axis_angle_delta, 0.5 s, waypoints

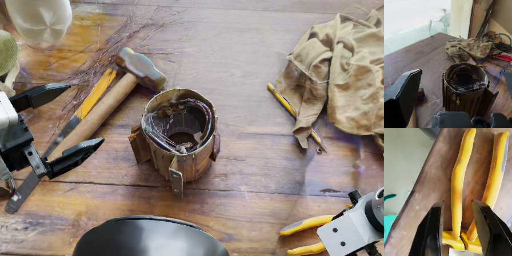R 140 -243 39, -14 24 -96, 86 51 0, 28. L 221 134 258, 61 -78 -17, -79 -62 1, 81. Camera 4 -24 754, 39 3 -92, 9 -100 0

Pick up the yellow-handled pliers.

right position: 0.0 -0.1 -2.5; rotation: -0.71 -0.05 0.70 0.7; gripper: 2.7
left position: 0.0 0.0 0.0; rotation: 0.11 0.36 -0.93 0.1
